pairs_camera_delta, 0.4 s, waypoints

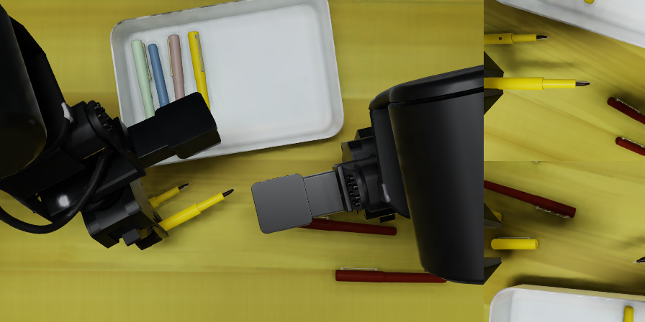R 137 15 629, 1 2 100, -23 -97 2, 31. L -104 79 619, 24 43 87, 39 77 -50, 12. Camera 698, -2 -2 -100

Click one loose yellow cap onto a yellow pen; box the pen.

R: position x=+5 y=-1 z=+55 rotation rx=+0.2 ry=-0.1 rz=+0.0 grip=+1 | L: grip=-12
